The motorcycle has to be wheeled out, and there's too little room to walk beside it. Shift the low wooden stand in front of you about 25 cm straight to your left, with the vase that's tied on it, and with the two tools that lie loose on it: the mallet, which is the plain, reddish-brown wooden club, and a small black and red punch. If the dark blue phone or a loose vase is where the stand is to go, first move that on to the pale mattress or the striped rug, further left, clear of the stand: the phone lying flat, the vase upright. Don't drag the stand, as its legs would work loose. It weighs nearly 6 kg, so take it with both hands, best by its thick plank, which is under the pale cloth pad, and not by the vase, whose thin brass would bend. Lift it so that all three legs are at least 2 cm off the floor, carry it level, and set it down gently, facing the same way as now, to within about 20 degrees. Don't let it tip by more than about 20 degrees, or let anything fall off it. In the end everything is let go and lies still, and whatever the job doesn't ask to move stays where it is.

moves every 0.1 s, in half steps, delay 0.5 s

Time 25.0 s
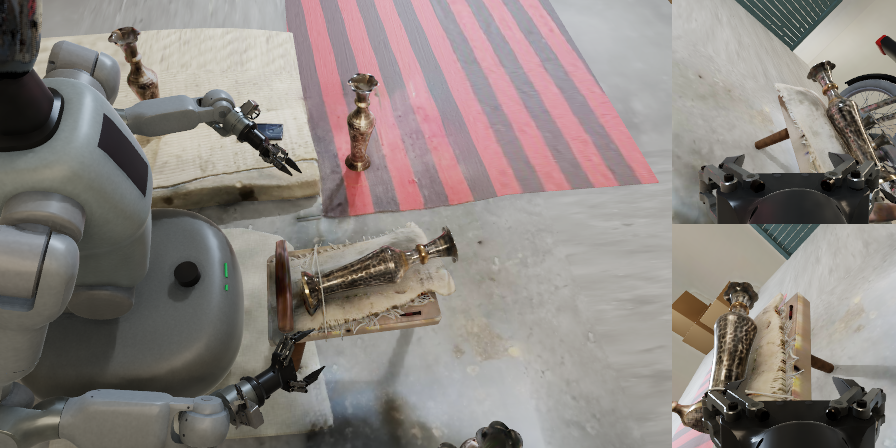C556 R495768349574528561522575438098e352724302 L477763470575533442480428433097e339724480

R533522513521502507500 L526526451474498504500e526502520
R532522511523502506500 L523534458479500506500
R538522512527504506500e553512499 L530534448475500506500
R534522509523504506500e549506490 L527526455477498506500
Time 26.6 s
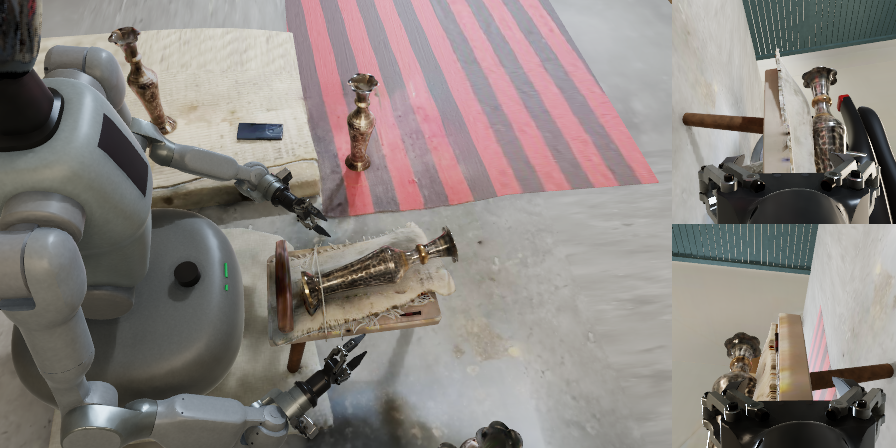C556 R522779356578497563509599494098e387734305 L499780436576500435492401491097e365734478

R508504499504500501500 L504506489496500501500
R508504499506500501500 L507504491
R504504501e514494489 L505504491496500501500e513494516
R502502502e510492486 L501502496e509492519
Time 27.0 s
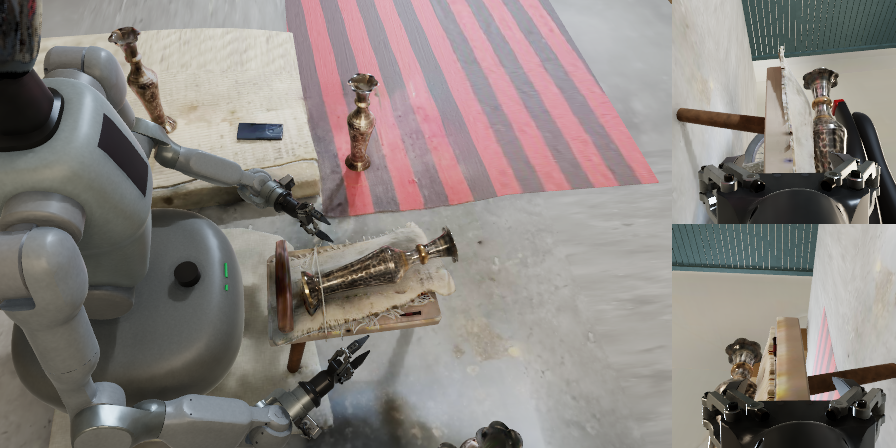C556 R524780356579494562508600499098e392733304 L501782433576497435492400496097e369734478

R498504502 L498504498
hold
hold
hold
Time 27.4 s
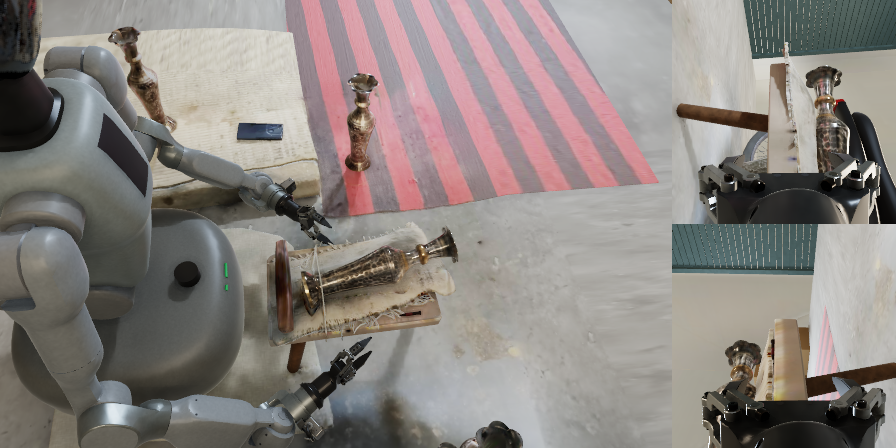C556 R526781356578493562508600502098e394733305 L501783431576495435493400499097e371734479

hold
R494498513500496500500 L508498485
R489496530500490500500 L513498471
R482492550498482500500 L523496456
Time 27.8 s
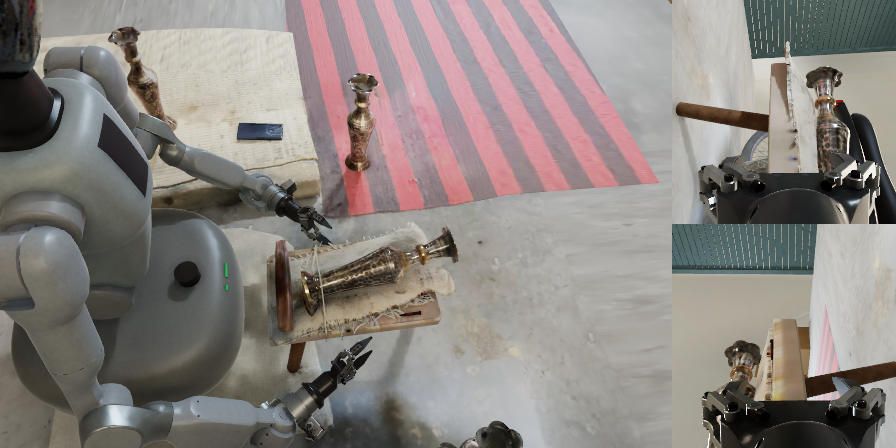C556 R526781356578493562507600502098e396733303 L502783431576495435493400499097e372734481

R481490554498478500500 L524496451
R488494537498484500500e523486478 L517496467e516500499
R487496529498488500500e520486476 L513498471e515498506
R481502530498486500500 L513500471
R483498531500486500500 L513498471
R488498524498490500500 L511498478
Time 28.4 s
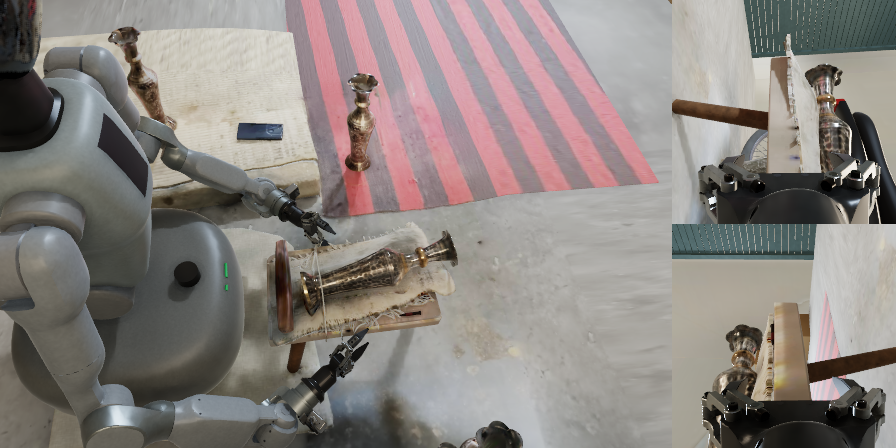C556 R523781363573493568507600502098e397732302 L505783425576495435493400499097e374734478

R490500516498494500500e513488484 L508500487
R490500514500494500500e517486481 L506502487
R488502514498492500500 L506502487e510496509
R491504510 L506500487e510496511
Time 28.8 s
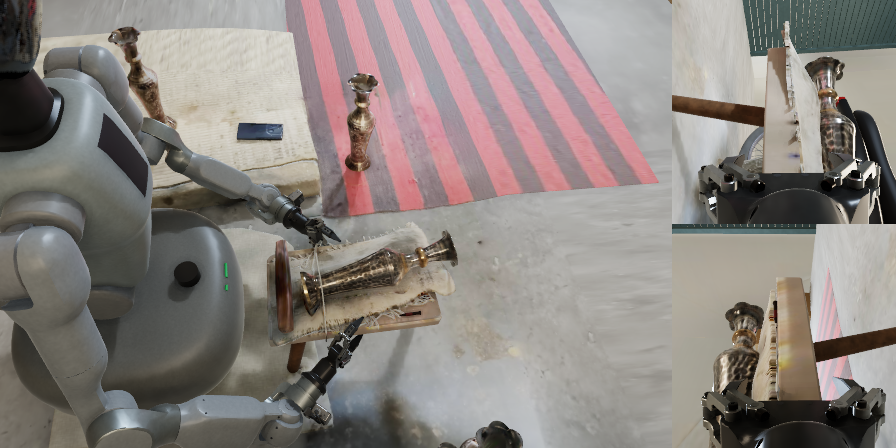C556 R521779369566494575507600503098e401730299 L508782419576495435493400499097e377735477

R493500509498496500500 L504502489
R494498511500494500500e516488487 L505500491
R492498512e520486485 L506500489
R493504509 L504500489
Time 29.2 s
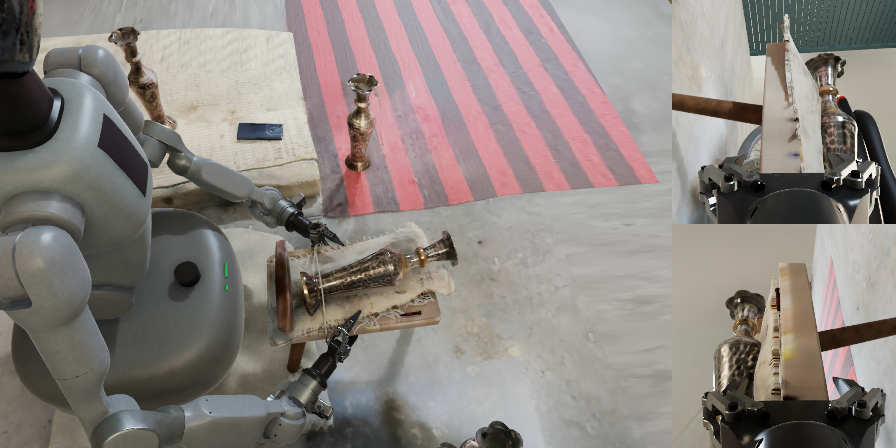C556 R519779372562494578507600503098e403728297 L509782416576495435493400500097e378736476

R493506507498496500460 L503500493500498500460
R499500504500498500460 L502502500500498500460e503498508
R498500502500498500460 L500502498498500500460e504496510
R498496502500500500460 L500500498500502500460
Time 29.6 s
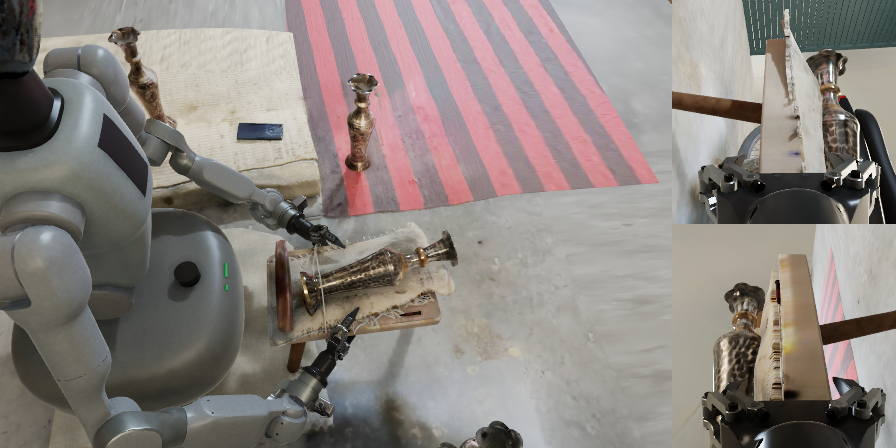C556 R518778374560494580507600503098e405727296 L510782414576495435493400499097e380735477

R498496502500500500460 L502490498498500500460
R498494502502498500460 L502490498498500500460
R498496502 L502490498498500498460
R498496502 L502490498
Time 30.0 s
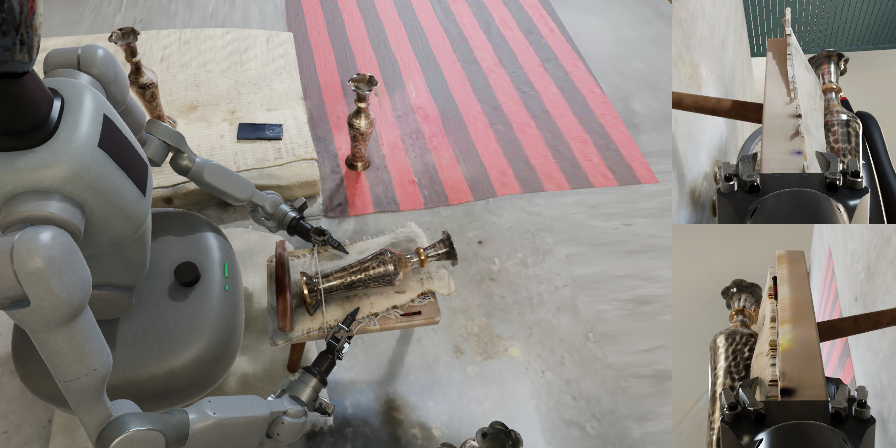C556 R518779375559495581506600502074e406726295 L511783413577496436493400499064e380735477

R499496504 L502490498
R499496504 L502490498
R498496502 L502490498
R498496502 L502492498
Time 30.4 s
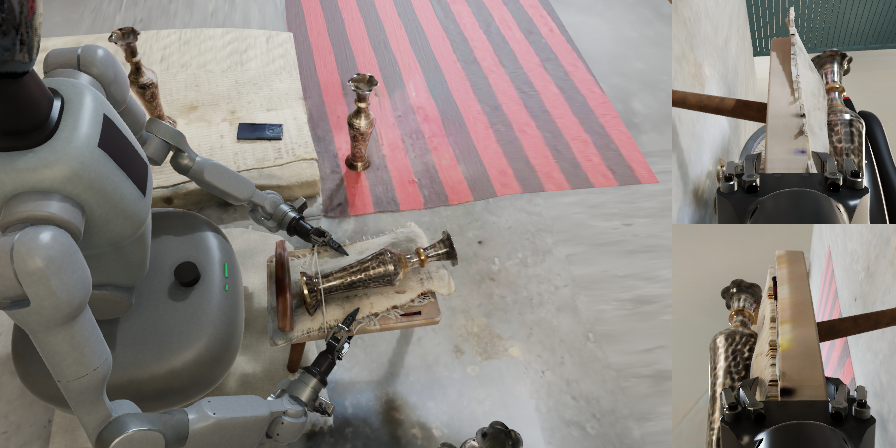C556 R518779375559495581506600502073e406726295 L511783414577496436494400499059e381735477

R499496504 L502492498
R499496504 L502492498
R498496502 L502492498
R498496502 L502492498
R499496504 L502492498
R499496504 L502492498
R499496504 L502492498
R498496502 L502492498
R498496502 L502492498
R505484505501500496490 L506480497497500496490
R509470507503500493490 L511468494497500492490
R514450510507500491490 L517446491496500490490
R520428511509500490490 L523422490494500487490
R520406511509500490490e503480471 L523402490494500487490
R518386513508500488490e499472460 L523384492492500489490
R515380518510498488490 L522376496492500487490
R514380522512498488490 L523378502491500485490
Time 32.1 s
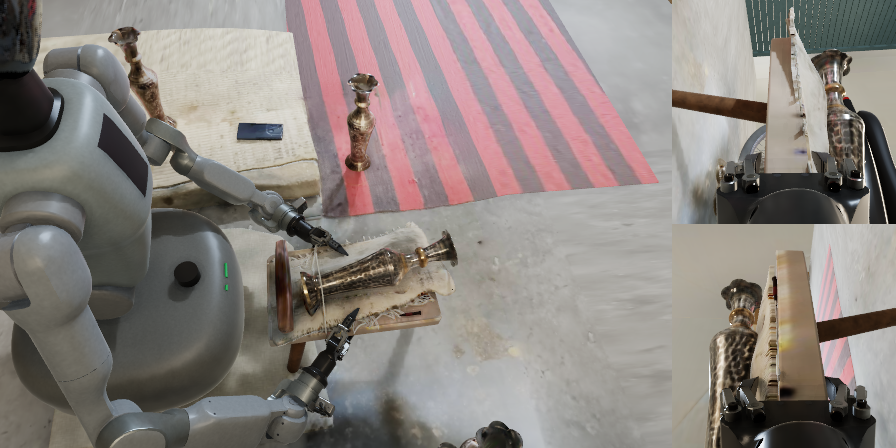C556 R518779374559495581506600502073e406726294 L511783414577496436494400499059e380735477

R512398535512498488490 L521398517491500485490
R510412545512498488490 L518412525492500487490
R507426564511498490490 L515426544492498487490
R504432574511500490490e512506512 L516432556494498487490
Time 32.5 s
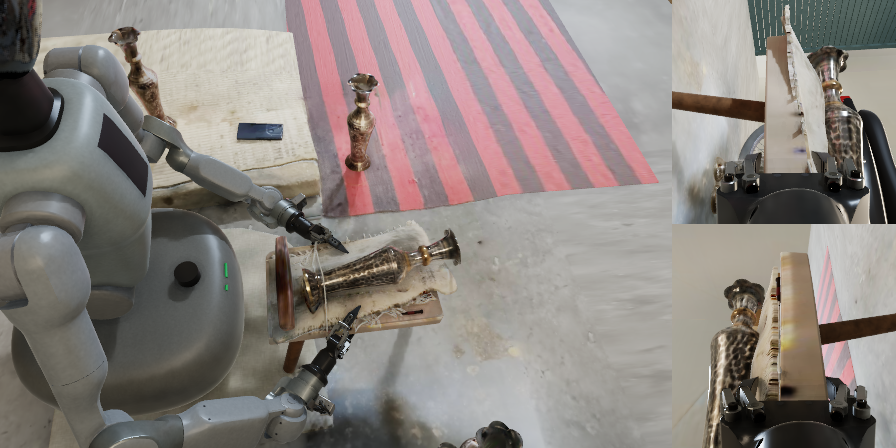C556 R518774374560497580505600500073e405723290 L510777413576498435496400498059e377734480

R504432584512498490490e515512520 L515434566494498487490e507478543
R503432591512496490490 L514436573492498487490e510476547
R506432570512498490490 L519438552492498487490
R508430570512498490490 L521436551492498487490
